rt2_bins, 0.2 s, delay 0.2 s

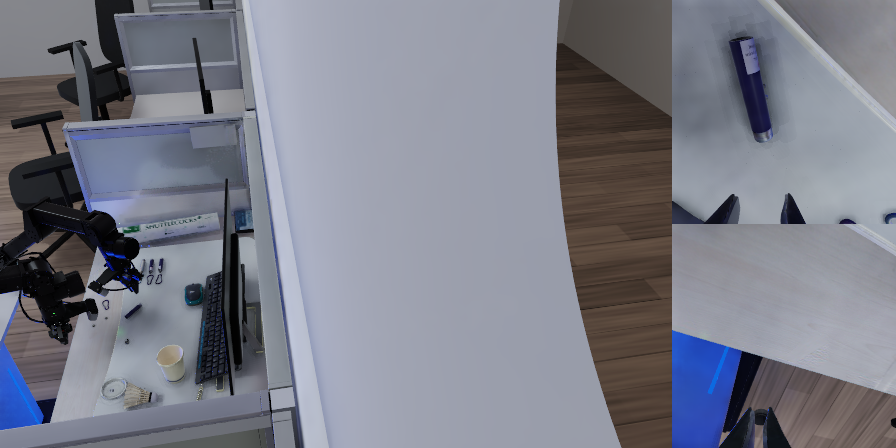R 300 -160 142, -1 -2 -100, 36 -93 2, 7. L 455 43 120, 20 -7 -98, -69 70 -19, 22. Camera 874 -1278 1305, 13 79 -60, 99 -16 0

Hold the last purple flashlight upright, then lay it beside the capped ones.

0 128 128 128 128 128 128 255 128 126 125 127 129 136 189
